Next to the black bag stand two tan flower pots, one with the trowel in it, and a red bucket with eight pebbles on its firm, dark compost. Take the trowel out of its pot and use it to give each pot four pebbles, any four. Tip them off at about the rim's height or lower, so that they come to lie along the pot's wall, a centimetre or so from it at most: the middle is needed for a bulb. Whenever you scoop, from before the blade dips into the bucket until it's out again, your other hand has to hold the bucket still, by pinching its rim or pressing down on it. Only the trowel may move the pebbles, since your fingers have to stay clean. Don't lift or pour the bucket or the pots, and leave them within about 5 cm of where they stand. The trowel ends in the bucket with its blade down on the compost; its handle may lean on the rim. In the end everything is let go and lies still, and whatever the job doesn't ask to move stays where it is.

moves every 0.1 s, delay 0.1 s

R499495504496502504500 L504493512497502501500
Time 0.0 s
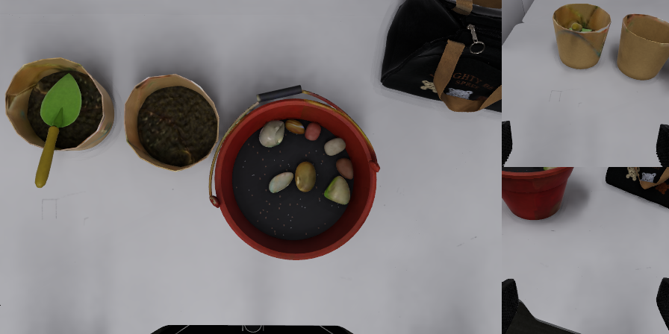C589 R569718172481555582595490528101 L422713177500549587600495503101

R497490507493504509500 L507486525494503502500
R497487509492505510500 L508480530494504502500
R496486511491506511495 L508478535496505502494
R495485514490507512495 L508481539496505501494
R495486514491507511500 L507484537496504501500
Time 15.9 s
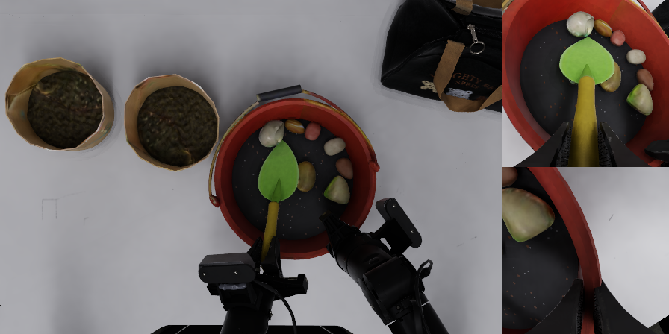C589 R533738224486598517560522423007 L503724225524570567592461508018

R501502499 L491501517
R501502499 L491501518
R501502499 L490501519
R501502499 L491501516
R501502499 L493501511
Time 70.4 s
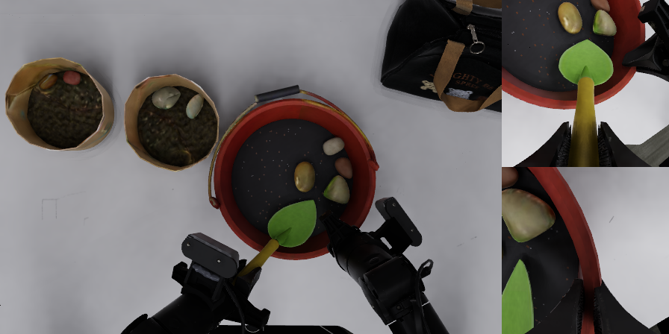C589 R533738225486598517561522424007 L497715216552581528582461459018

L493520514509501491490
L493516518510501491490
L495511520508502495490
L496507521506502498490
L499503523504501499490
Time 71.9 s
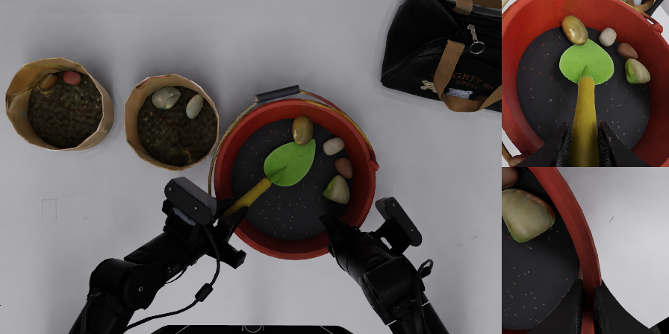C589 R533738225486598517561522424007 L493725238563568539574463445018

L498501525
L499502517
L501502510
L501502504504502501490
L500503502508504503490
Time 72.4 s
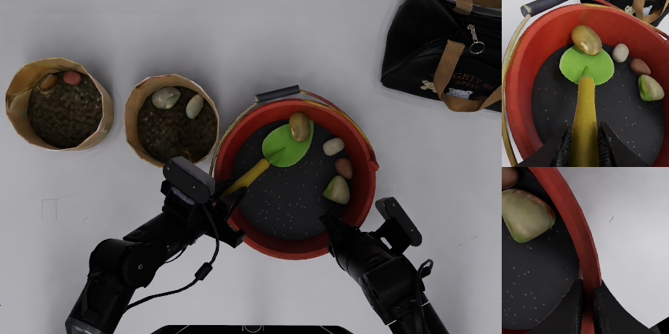C589 R533738225486598517561522424007 L492726245562567541575464445018

L499503500511505504490
L498501499511504503490
L498500499511503503490
L499498499511503503490
L500490500513504503490
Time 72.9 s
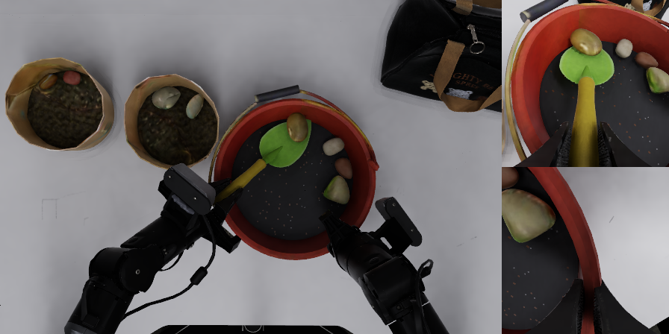C589 R533738225486598517561522424007 L491728245561565545573475437018

L500483500516505502490
L500477499515504501490
L501473498514503500490
L501469496509502499490
L502467494506502497490
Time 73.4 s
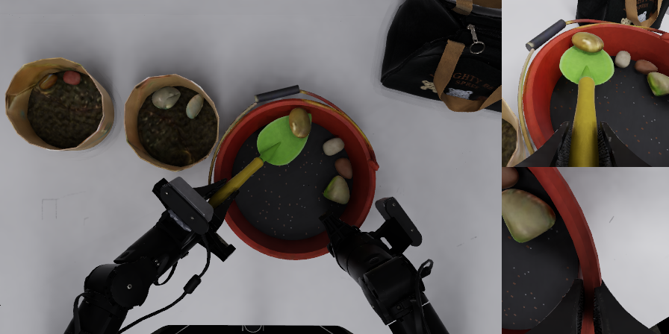C589 R533738225486598517561522424007 L489721245561558554571490430018

L503476495503501498490
L504485496502502498490
L504492497
L505494497
L505494497
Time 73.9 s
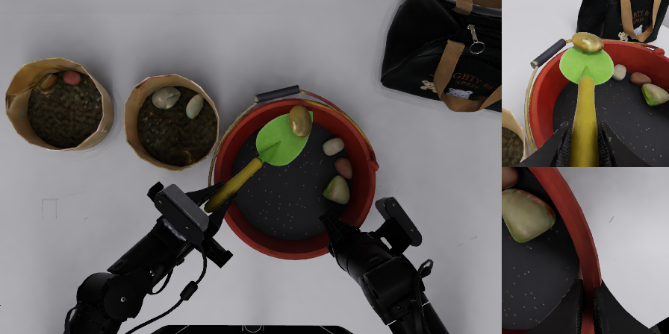C589 R533738225486598517561522424007 L489716244562555556571492430018

L504495498
L504495498
L503495499
L502496500
L501498500
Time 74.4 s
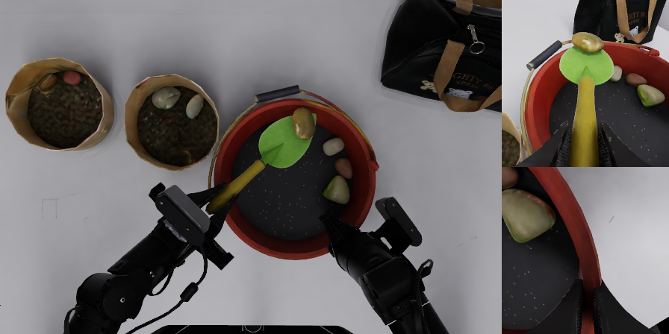C589 R533738225486598517561522424007 L489715243563554555570491429018

hold
hold
hold
L485500500500498500490
L470500501500496500490
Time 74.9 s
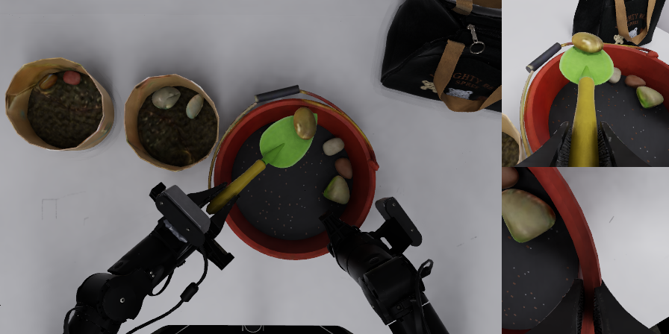C589 R533738225486598517561522424007 L490714243564554555569491428018

L464501501499496501490
L458503502499495501490
L457505501498495501490
L460505500498496500490
L460505500498496500490
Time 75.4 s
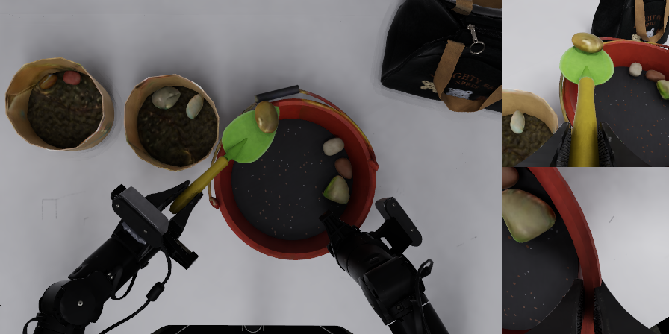C589 R533738225486598517561522424007 L475713244560553559573492433018

L458505500499496500490
L462505500499496500490
L461505500498496500490
L459506500498496500490
L463506498498497500490
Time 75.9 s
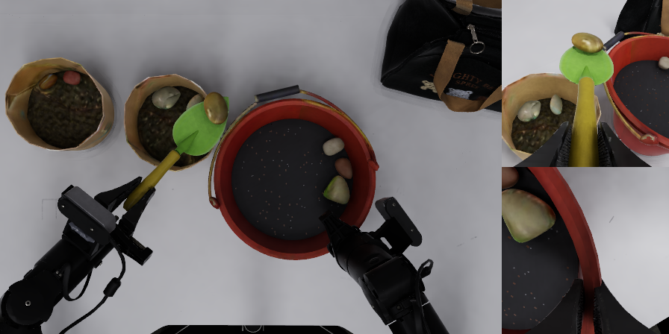C589 R533738225486598517561522424007 L458712246556553564578493438018

L462507498498496499490
L460506499498496499490
L464506499498496499490
L462507499498496499490
L460508500498496499490
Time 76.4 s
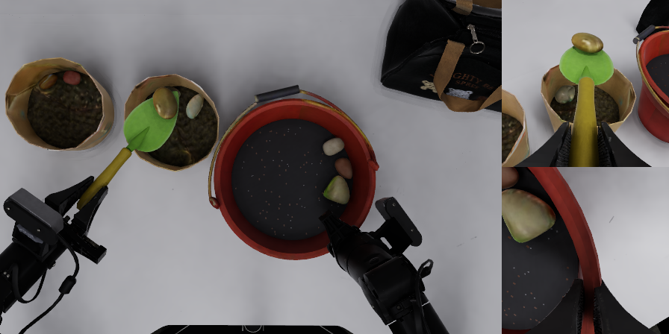C589 R533738225486598517561522424007 L441712246552553567582493443018

L465508501498497498490
L463508502498496498490
L460508503498496498490
L464508502498497498490
L463508502498497498490
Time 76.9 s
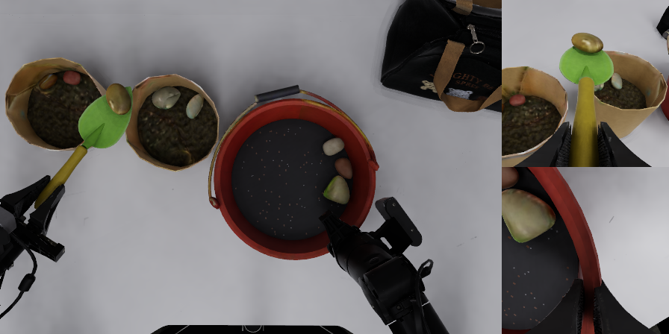C589 R533738225486598517561522424007 L425713246547553570585493448018

L461508502498496498490
L464508502498496498490
L467517503498497498490
L468527503497497498490
L477525502497498498490
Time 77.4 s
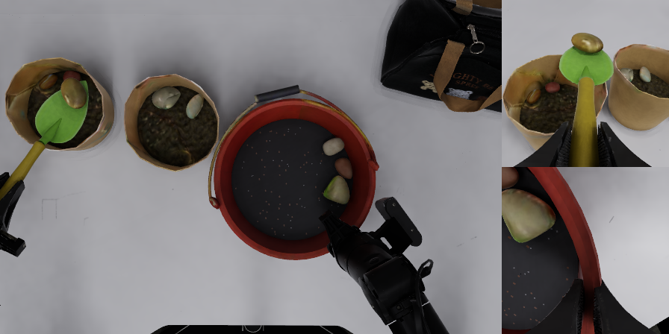C589 R533738225486598517561522424007 L411716248543554572588493453018

L489527504495499501490
L499529506494500504490
L504526509490501510490
L507521511487502515490
L507516512486503517490
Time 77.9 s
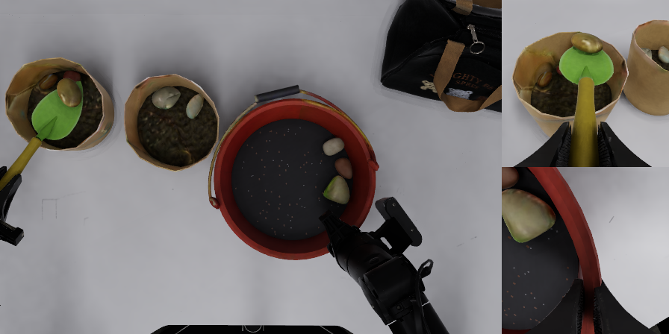C589 R533738225486598517561522424007 L408724250539562569588497452018

L505515513486503518490
L504517513486504518490
L503519514486504519490
L500516509490502513490
L497513504494500507490
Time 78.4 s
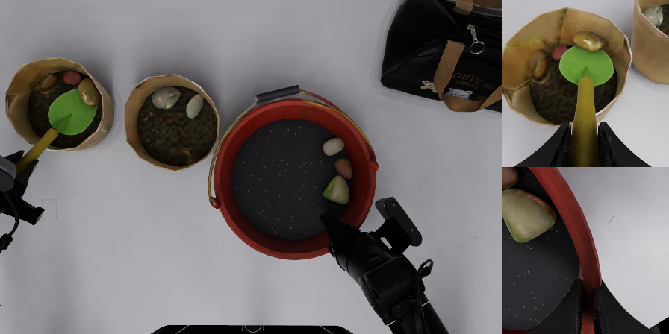C589 R533738225486598517561522424007 L412727256526580554582511444018

L490506499495500504490
L483501496494501505490
L479497494493502507490
L476496492492501507490
L477492489496500504490
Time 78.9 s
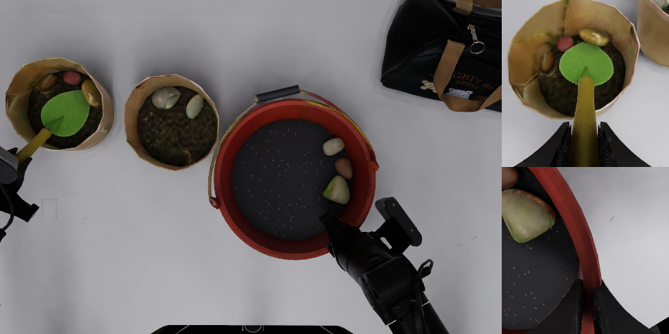C589 R533738225486598517561522424007 L409725256521585549578516440018

L479490485499499500490
L485496488
L492499493
L497503496
L498505497
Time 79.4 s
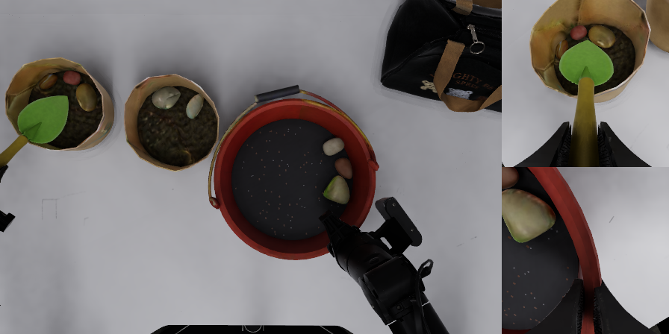C589 R533738225486598517561522424007 L403720253519585549578518440018

L499505497
L499505497
L499505497
L499504498
L499504498
L499503499
L499502499
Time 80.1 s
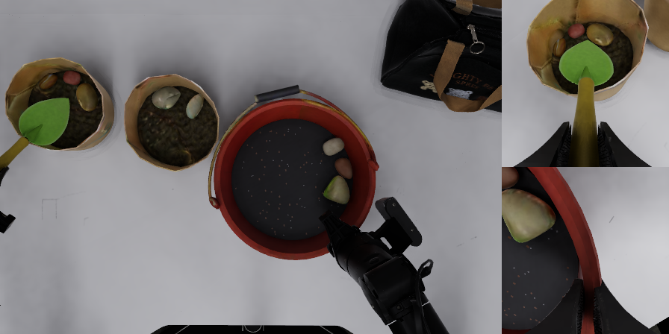C589 R533738225486598517561522424007 L403721253519585548578517440018

hold
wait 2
L506493501498497503490
L512486501496495506490
L516486503495492508490
L518488504495491509490
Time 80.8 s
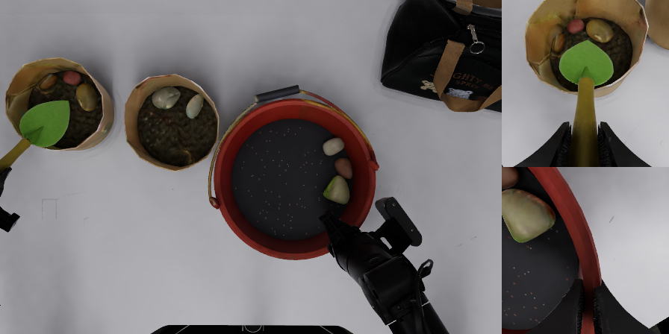C589 R533738225486598517561522424007 L405720252515588546580516442018

L510499503497494507490
L504508503499496505490
L504508504502499503490
L506505507504499502490
L509501508505500501490
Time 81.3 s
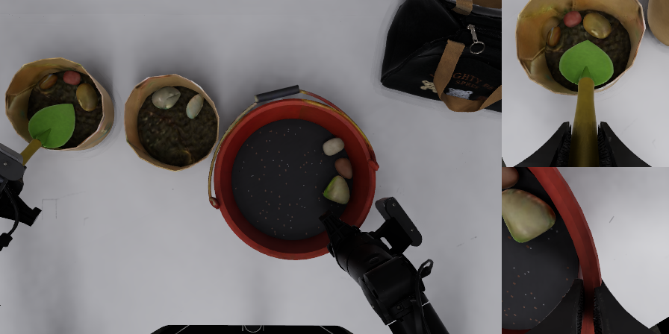C589 R533738225486598517561522424007 L410722253507591542582518446018

L511498509505500501490
L511497509505500501490
L512497509506499500490
L508496507505499501490
L504496505504500501490
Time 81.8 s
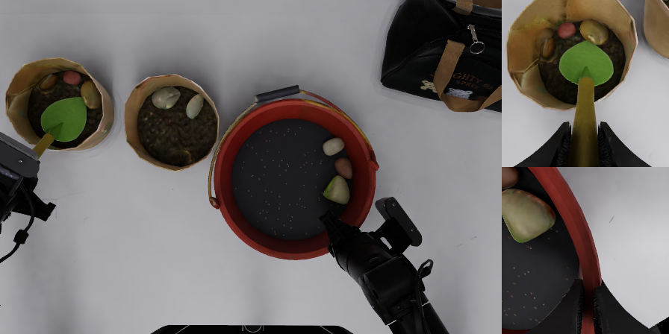C589 R533738225486598517561522424007 L414724255508589545583519447018

L497494501504500501490
L493493498503501501490
L490492497503501501490
L492493499503500501490
L492489495504500500490
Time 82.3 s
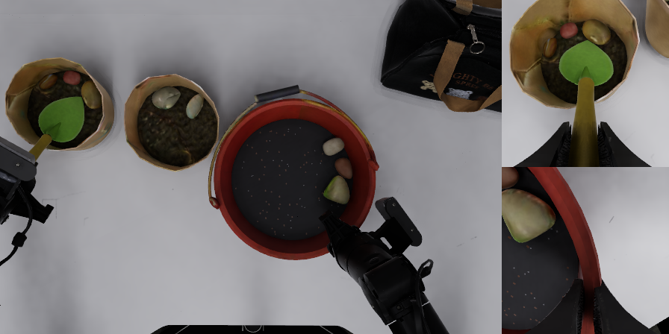C589 R533738225486598517561522424007 L412723254508588546582520447018

L492484492506500500490
L493486495505500500490
L497490499504500500490
L499494501
L499495501
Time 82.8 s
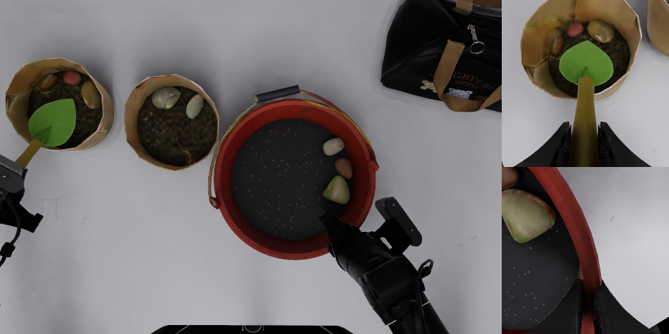C589 R533738225486598517561522424007 L410720252509587549583521448018

L499495502
L499496502
L499496502
L499497502
L500498502
L500498501
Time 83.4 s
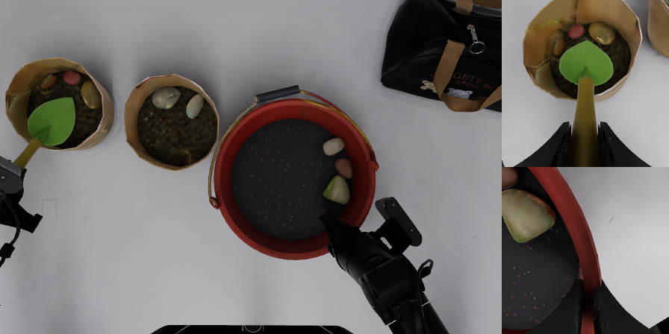C589 R533738225486598517561522424007 L410719252508586550583522449018

hold
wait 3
L495492493504499494490
L489484486509497488490
L486479481512496484490
L487479481512496482490
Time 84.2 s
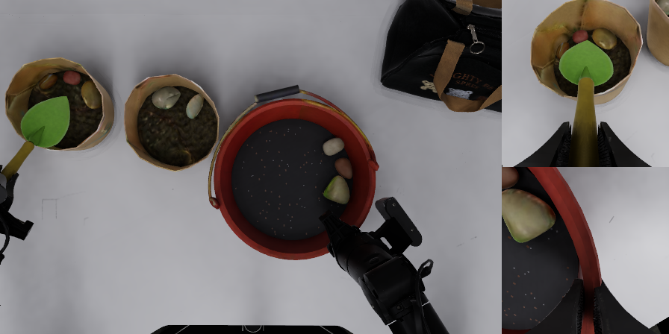C589 R533738225486598517561522424007 L407716249513582556586518452018

L497480481511500481490
L507482480510504480490
L526488482507510487490
L539493485504513493490
L532498490501511497490
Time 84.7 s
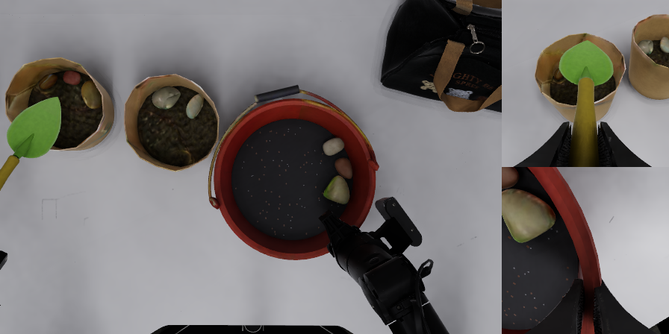C589 R533738225486598517561522424007 L407708242530568568588507454018

L535500491500511499490
L540501491500513500490
L534502492499511500490
L535501493499511501490
L539502492499512502490
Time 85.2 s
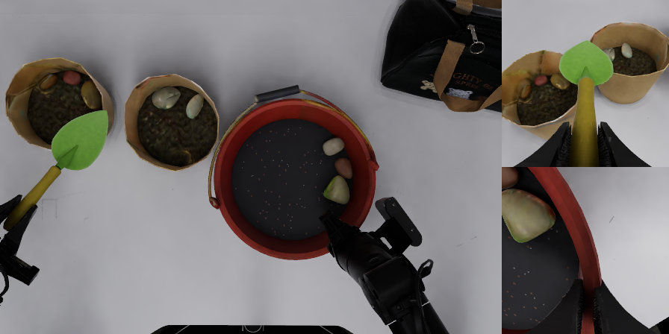C589 R533738225486598517561522424007 L420706239539566564581509442018

L532503493499510502490
L532503493499510502490
L535502494500510502490
L530503494499509502490
L532503494499509502490
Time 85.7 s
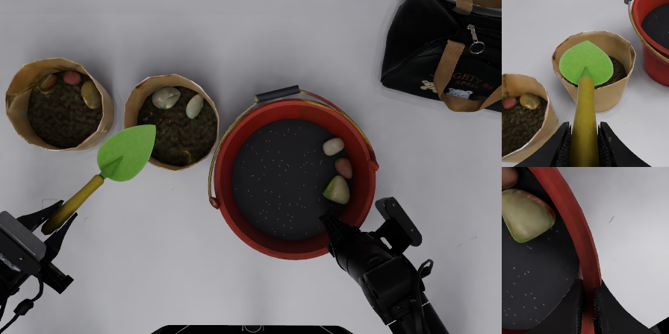C589 R533738225486598517561522424007 L435706237547567558570513430018

L536503494500510502490
L531502495500509502490
L533501495500509502490
L536501495500510502490
L531500497500509502490
